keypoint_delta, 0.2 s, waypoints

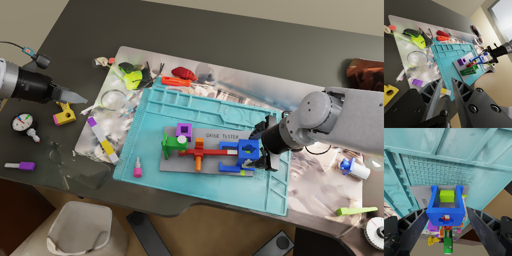R 151 734 323, -48 87 4, -8 0 -100, 63. L -273 623 411, 68 71 16, 67 -52 -52, 19. Camera 790, 0 88 48, 100 0 0

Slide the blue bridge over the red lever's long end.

R493492496496500461502500542 L500500500497503502503498498
